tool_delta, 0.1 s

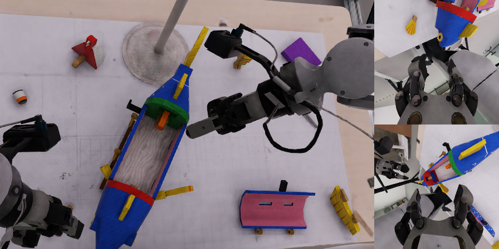R 200 639 193, -67 71 -19, 58 67 46, 89. L -3 663 33, 48 85 -20, 87 -50 -3, 48. Camera 852, 26 92 28, 96 -27 0

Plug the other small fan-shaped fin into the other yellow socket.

R490494514503498501501 L508472519513497504501
